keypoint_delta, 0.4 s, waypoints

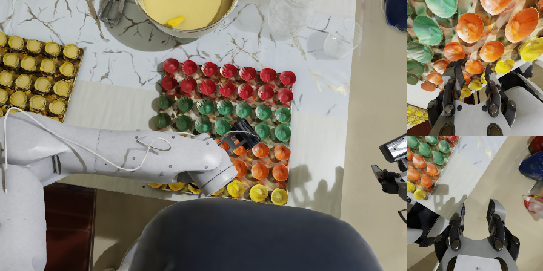R 402 828 104, -21 81 56, 90 -7 43, 52. L 39 940 109, 14 99 10, 61 0 -80, 44. Camera 980, 0 98 20, 100 0 0

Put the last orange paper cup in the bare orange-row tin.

R500500500496501498504500502 L485461505501500508506500501
